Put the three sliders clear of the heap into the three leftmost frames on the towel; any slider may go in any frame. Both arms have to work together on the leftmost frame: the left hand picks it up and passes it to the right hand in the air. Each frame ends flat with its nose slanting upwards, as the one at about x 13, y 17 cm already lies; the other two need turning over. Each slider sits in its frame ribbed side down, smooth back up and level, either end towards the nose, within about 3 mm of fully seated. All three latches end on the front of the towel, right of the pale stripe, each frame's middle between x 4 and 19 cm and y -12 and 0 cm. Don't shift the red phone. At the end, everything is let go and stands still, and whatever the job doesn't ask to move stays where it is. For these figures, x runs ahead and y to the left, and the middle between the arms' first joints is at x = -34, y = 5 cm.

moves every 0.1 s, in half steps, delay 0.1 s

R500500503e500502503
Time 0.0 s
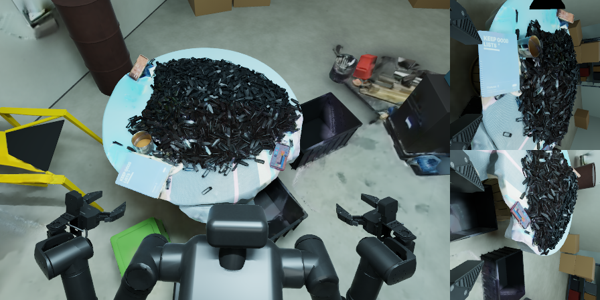C558 R618740346471557577593498536108e600755249 L398747349535559573591496460108e406749241

R495504509501498502500e498504507
R488508520502494506500e497510515
R483512531503490508500e494514525
R476514541506486508500e493518533
R464516551507484512500e488522540
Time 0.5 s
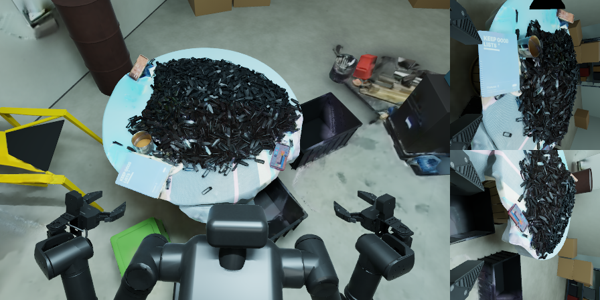C558 R615742351464554576591500542108e599758254 L398747349535559573591496460108e406749241

R455518560507482512500e488522550
R448520570507478512500e486524557
R435520579508474514500e483524563
R418518584510470513500e480522569
R405516589511468511500e478520576
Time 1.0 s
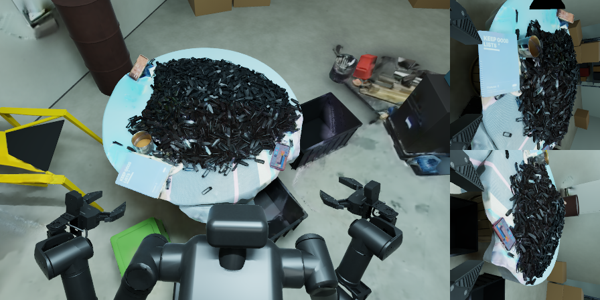C558 R600747369444545570580506560108e596763268 L398747349535559573591496460108e406749241

R390512593510466510500e475516582
R374508593511462507500e475512588
R358502590511458504500e473506592
R343498584511456501500e471500593
R332492574513454497500e470494595
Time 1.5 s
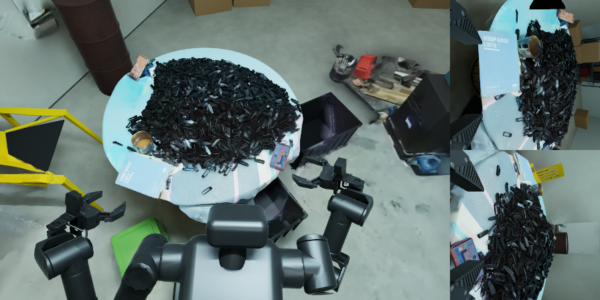C558 R568750391421536550554503584108e589765288 L398747349535559573591496460108e406749241

R324490563515454493500e467488594
R317490551514452489500e466480593
R315492535516450485500e466474593
R318494520518450481500e465468588
R324502505519452475500e464464584
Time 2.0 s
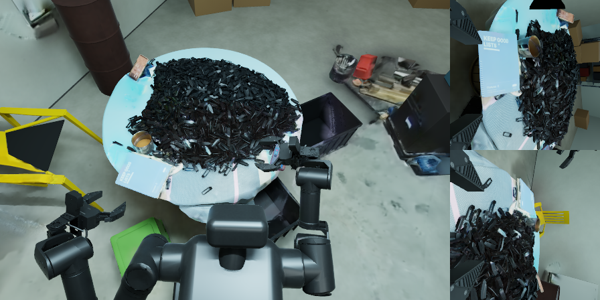C558 R523749402411541519514487598108e581760311 L398747349535559573591496460108e406749241

R333508493519452472500e466458580
R348518484519452470500e468454576
R367528479521456466500e468452570
R386536474523458464500e469450562
R406544474523460464500e470450556
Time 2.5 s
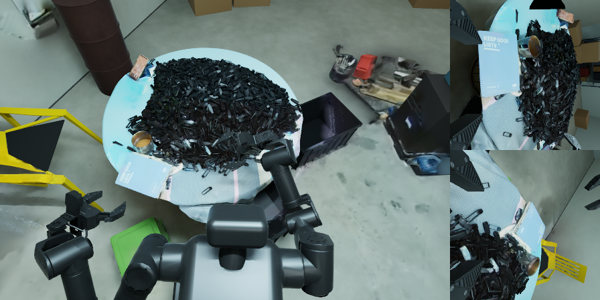C558 R487755398423564493469472591108e573749328 L398747349535559573591496460108e406749241

R428550480522464463500e474448551
R448554485522468463500e474448545
R465554491520470464500e478450540
R482554496519474465500e479454534
R495548504520478467500e482458529
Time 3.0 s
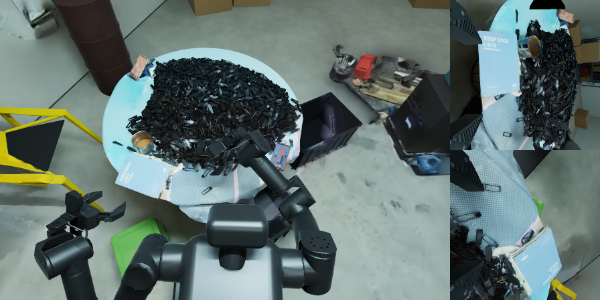C558 R475770393450586488436473572108e567738339 L398747349535559573591496460108e406749241

R505542506518480468500e484462525
R510536510516482472500e486464521
R514530512513486477500e489470516
R515524513511490481500e493476513
R511516511507494487500e495482509
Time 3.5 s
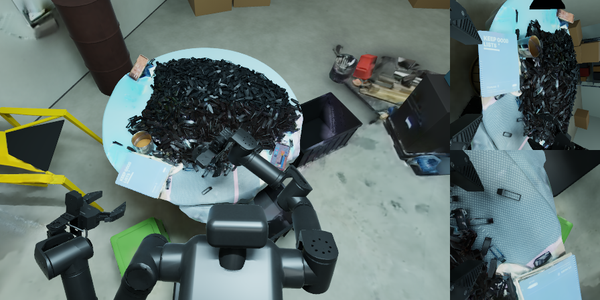C558 R478779395472596494421481559108e564730344 L398747349535559573591496460108e406749241

R506508508504496492500e495488506
R504502505e497496502
hold
hold
hold
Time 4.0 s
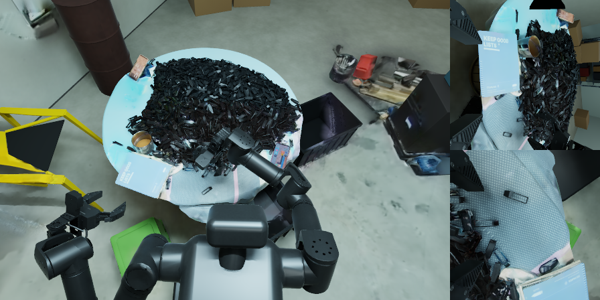C558 R479780396476597495420483557108e563728345 L398747349535559573591496460108e406749241

hold
R498512501500498500460
R498524501500498500460
R498532501500498500460
R499532498500496500460e509482508
R500522500500498500460e513474513
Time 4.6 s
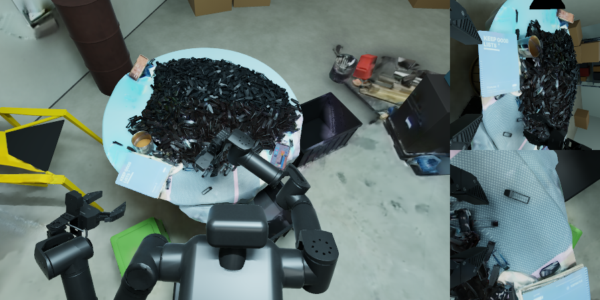C558 R477785395475597494418482555063e563728345 L398747349535559573591496460108e406749241

R509518508503500498463
R503522508502498499475
R500526503500498500488
R500524503
R498522501500498500500e502486506
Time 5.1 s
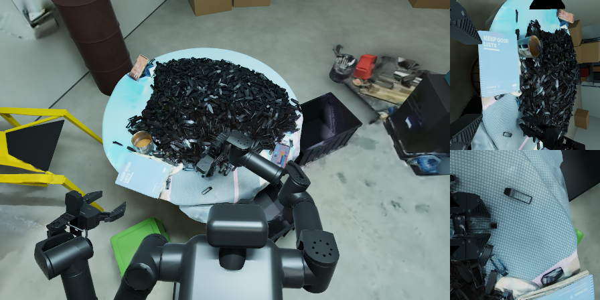C558 R478790397476597495418483554027e564726346 L398747349535559573591496460108e406749241

R500518500e501484507
R505508506
R504502505
hold
hold
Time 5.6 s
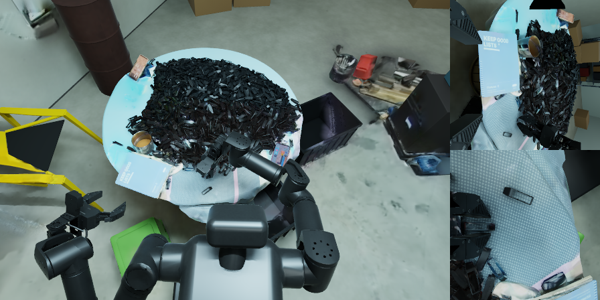C558 R478793396477597494417483553027e564724347 L398747349535559573591496460108e406749241

hold
Re504486505
R498500501501500502473e505486506
R502500503502500499473
R500488500500500500482
R499476498500500500485
R500470500500500500485
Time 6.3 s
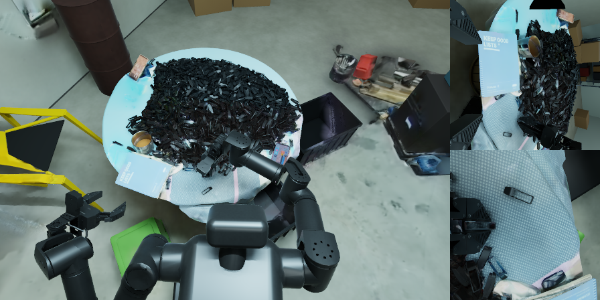C558 R478790397476597495417482553016e564723347 L398747349535559573591496460108e406749241

R500470500498500501485
R502472499
R502484499
R500496500e502484506
Re502484506
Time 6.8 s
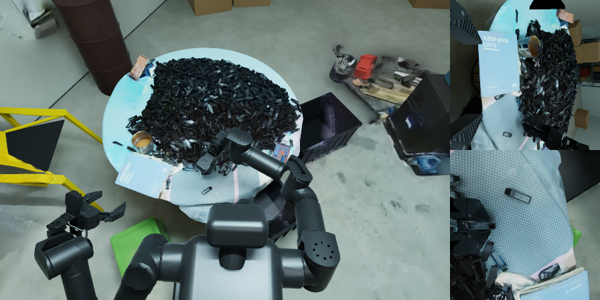C558 R478785396476597494417482553016e565721348 L398747349535559573591496460108e406749241

hold
hold
hold
hold
hold
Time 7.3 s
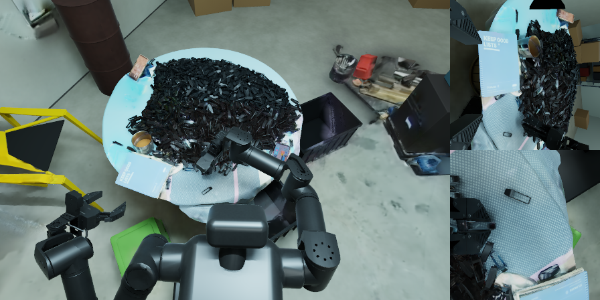C558 R478786397476597494417482553016e566719348 L398747349535559573591496460108e406749241

hold
hold
hold
R501496502500502500490e506496501
R507486509501508504490e524484504
R518474517503518510490e548470506
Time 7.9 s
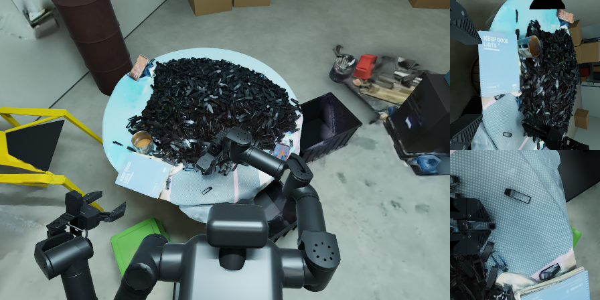C558 R478784397474596495419481555016e569717349 L398747349535559573591496460108e406749241

R537468522503528510490e569458504
R559472520502534509490e583448499
R581480513502540506490e592440492
R611494505500546500490e599436481
R629506491496546495490e598436472
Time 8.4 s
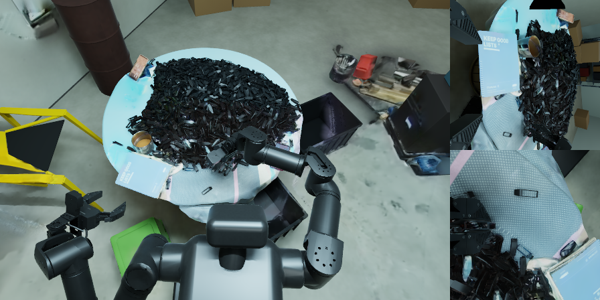C558 R494779402466594506445475580016e588705347 L398747349535559573591496460108e406749241

R642516478495546491490e591440464
R645522466496544488490e583450461
R631524457496536488490e571460460
R604520457496528488490e553472467
R564510471497516492490e530484479
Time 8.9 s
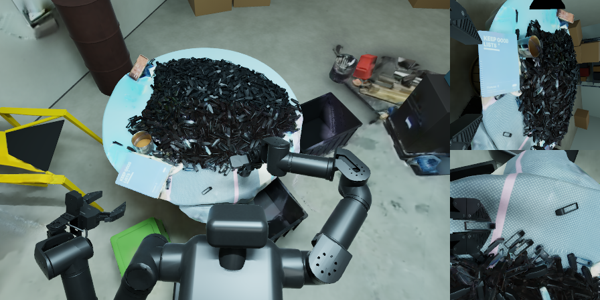C558 R527785394478597513476482595016e606694340 L398747349535559573591496460108e406749241

R523502487e513492490
R505500496
hold
hold
hold
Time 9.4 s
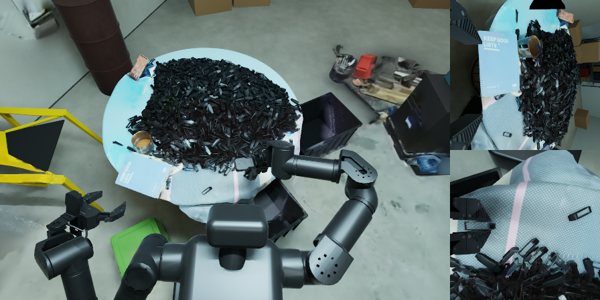C558 R530785392479597513478483596016e609693337 L398747349535559573591496460108e406749241

hold
R494508499501498502490
R490516497500496503490
R494526495
R500528497
R500526497
R499524498
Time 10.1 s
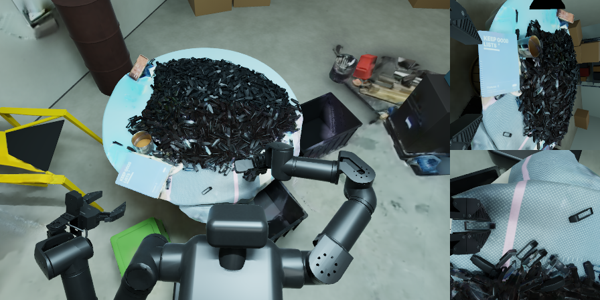C558 R529789392478597512477482596016e609695338 L398747349535559573591496460108e406749241

R498522497
R498516497
R499510498
R497506500
R499504498
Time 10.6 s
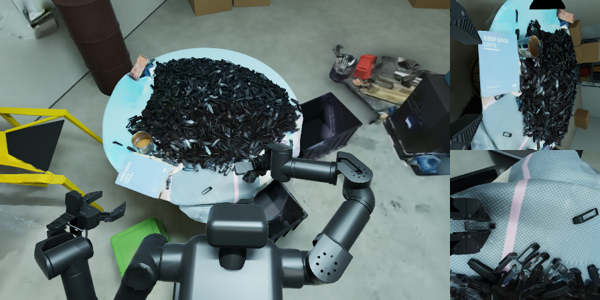C558 R529792392478597512477483596016e608696338 L398747349535559573591496460108e406749241

hold
R500502500500500500514
R499502498500500500511
R499490498500500500509
R499478496
R501468494
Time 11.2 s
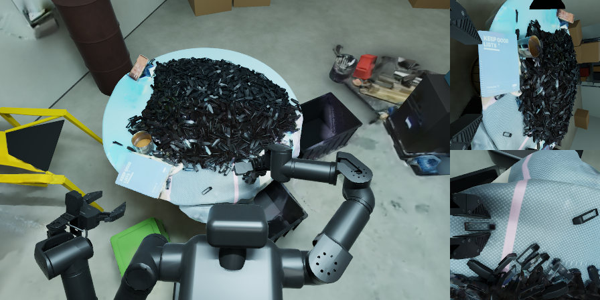C558 R529791391478597512477482596025e608696338 L398747349535559573591496460108e406749241

R504466495
R502470496
R500482497
R500492497
hold
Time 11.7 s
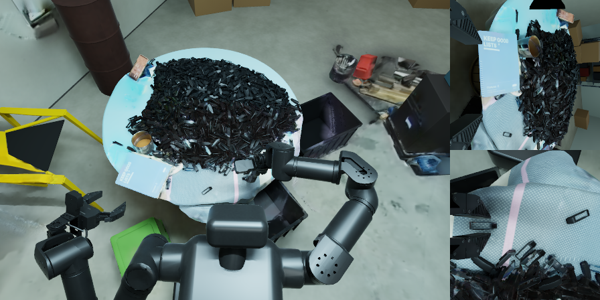C558 R529786391478597513476482596025e609694338 L398747349535559573591496460108e406749241

hold
R507498509499502498500e497502502
R523498540498508491500e486508511
R542496577496516485500e469516522
R553496591491524482500e455524530
R560494590488532481500e448530530
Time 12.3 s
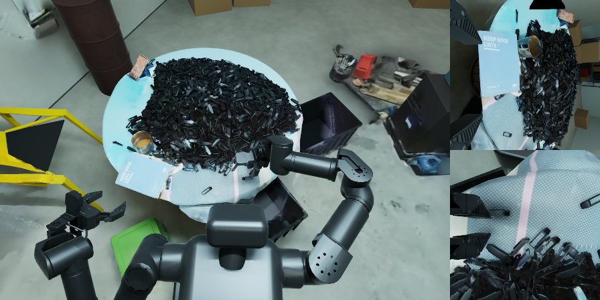C558 R538785403489599511485487598025e604696340 L398747349535559573591496460108e406749241

R555496574486536485500e445534530
R546500550484536489500e450532524
R535502529485530494500e458528518
R518504514490520497500e473518511
R505504504496508501500e488508504
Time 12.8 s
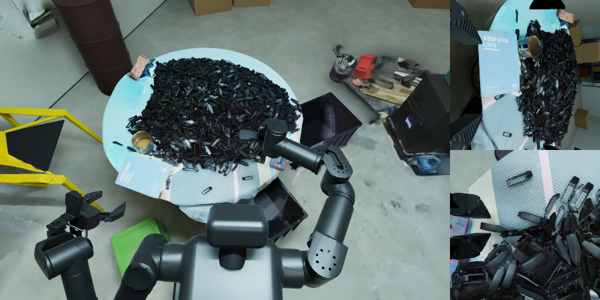C558 R549784416500600501511499599025e594702346 L398747349535559573591496460108e406749241

hold
hold
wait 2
L502500503e500502503
L510498510504504499500e501506507
L520496522507510499500e499512516
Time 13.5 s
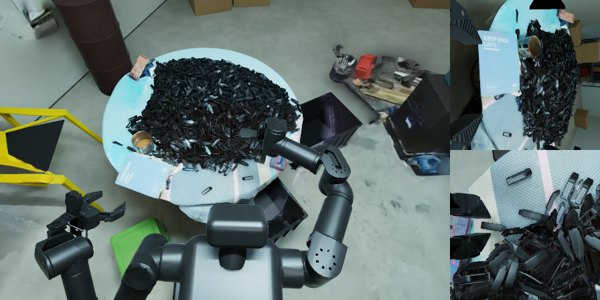C558 R549784416499600500512500599025e593703346 L399747350536558573591496458108e406749243

L530494532512516499500e498518524
L542490541514522499500e500522533
L552490548517526499500e501526540
L565486554523530500500e502530549
L577482557526534500500e503530556
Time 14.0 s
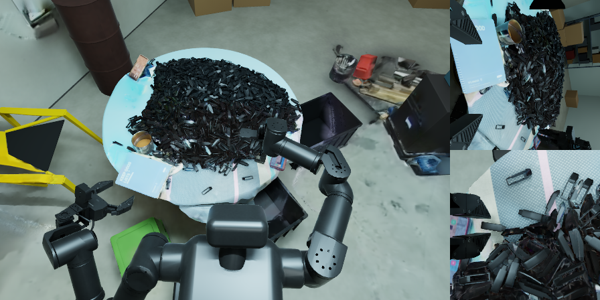C558 R549784416499600500512500599025e593703346 L410744360550548572581504441108e406754251

L588478558527538502500e502530564
L599476555528542504500e502528572
L610474551532546505500e505526578
L620472546535548509500e505524582
L628472537534550511500e506518589
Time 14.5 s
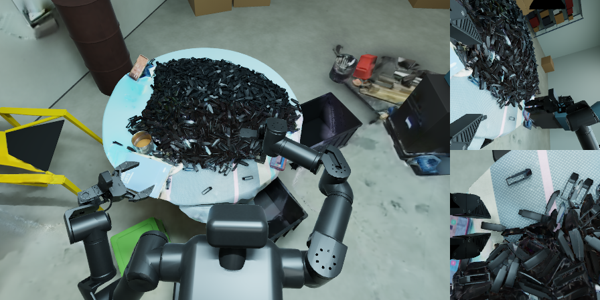C558 R549784416499600500512500599025e593703346 L435739373574533559553527420108e407761269

L635474527537552515500e507514591
L641480515539554518500e508508592
L641488502540556522500e510502594
L638494492542558525500e509494597
L632504481543558530500e509488597
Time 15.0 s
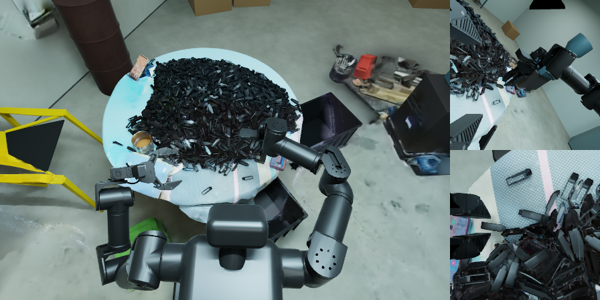C558 R549784416499600500512500599025e593703346 L469735376590532530504562422108e409762291

L623518473543558532500e510482591
L610530465544558534500e510476588
L595546462544558537500e509470584
L577558463545556538500e509464579
L557566466545554541500e506460574
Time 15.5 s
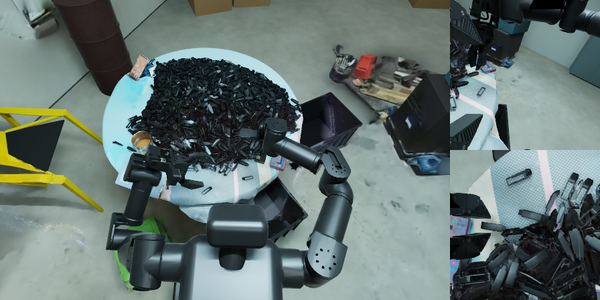C558 R549784416499600500512500599025e593703346 L495744368584554502450579465108e412756313

L538574471543552542500e507458568
L517578479542552544500e506456564
L499582488539550543500e504454558
L483580498538546542500e504454550
L466576506535542541500e502456544
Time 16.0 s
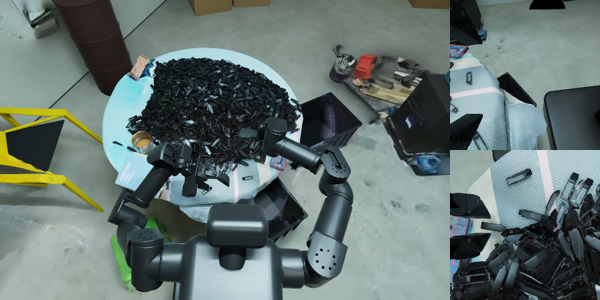C558 R549784416499600500512500599025e593703346 L498764364556583495420555522108e413746328

L457568513533540540500e501456540
L450560521529538538500e501458534
L446552525525534536500e501460530
L444542529523528533500e498464524
L445532527519524528500e498468520
